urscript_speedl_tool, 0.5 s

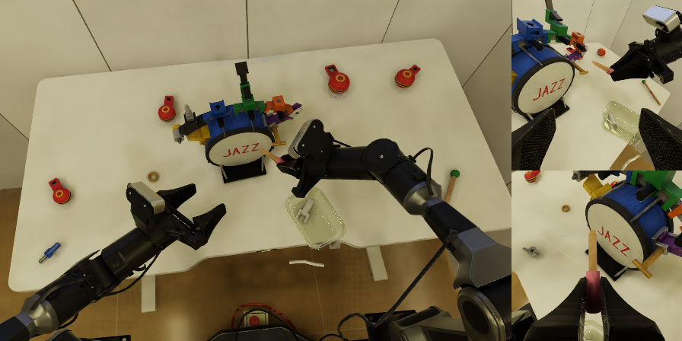R 57 682 338, -68 66 32, 46 5 88, 12. L -98 646 246, 70 27 66, 71 -35 -61, 80. Camera 868, 0 90 43, 100 1 0

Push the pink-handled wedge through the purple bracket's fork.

speedl(in_tool([-0.016, 0.054, 0.004, -0.01, 0.05, 0.65]), a=5) # right
rq_move(255) # right
speedl(in_tool([0.017, -0.006, 0.060, 0.13, -0.07, -0.65]), a=5) # left
rq_move(50) # left
